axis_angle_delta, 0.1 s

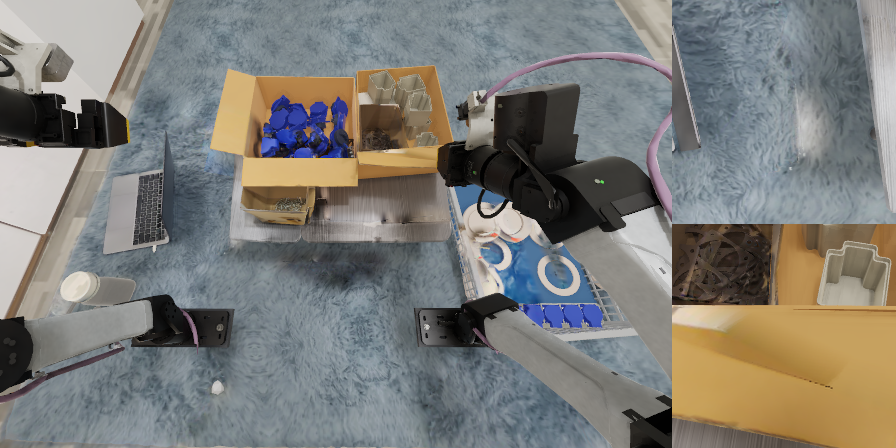R 288 -240 226, 72 11 -68, 14 -99 -1, 12. L 278 352 300, 47 -2 -88, -2 -100 2, 94. Camera -7 -36 618, 38 1 -93, 0 -100 -1

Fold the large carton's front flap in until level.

right position: -0.5 0.0 -4.0; rotation: 0.02 -0.97 -0.26 3.9; gripper: 1.3
left position: 0.0 0.0 0.0
